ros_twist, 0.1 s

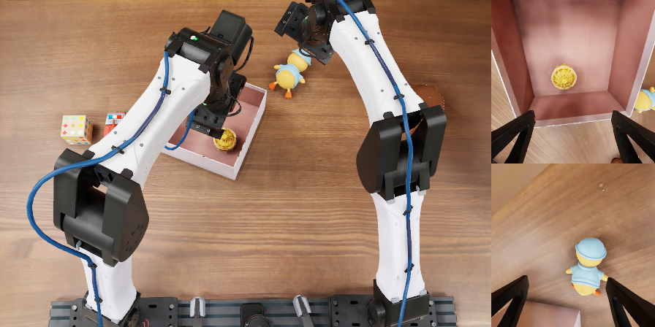R 551 -107 128, 40 12 -91, -44 -84 -31, 77. L 373 62 146, 11 -5 -99, 91 -39 13, 78. Camera 29 25 884, 31 -1 -95, -1 -100 1

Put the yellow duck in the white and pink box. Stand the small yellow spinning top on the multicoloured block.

right_twist: {linear: {x: 0.000, y: 0.000, z: 0.000}, angular: {x: -0.03, y: -0.01, z: 0.00}}
right_gripper: {position: 0.078}
left_twist: {linear: {x: -0.001, y: 0.004, z: -0.032}, angular: {x: 0.03, y: 0.05, z: 0.02}}
left_gripper: {position: 0.079}
